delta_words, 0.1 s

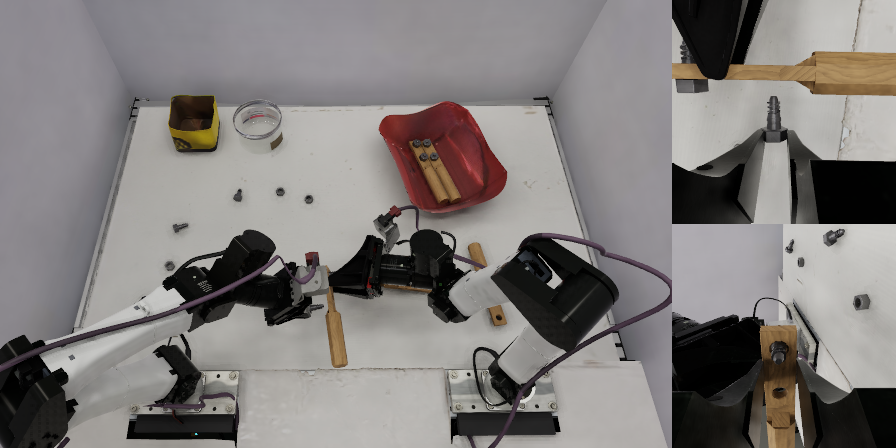R -2 845 342, -96 21 20, 22 98 1, 26. L -57 859 299, 77 64 9, 14 -3 -99, 20. Camera 978, 0 87 49, 100 0 0

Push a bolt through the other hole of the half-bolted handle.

R right 0 close 26 L right 9 up 16 away 8 tipaway 2 ccw 1 tipright 2 close 20
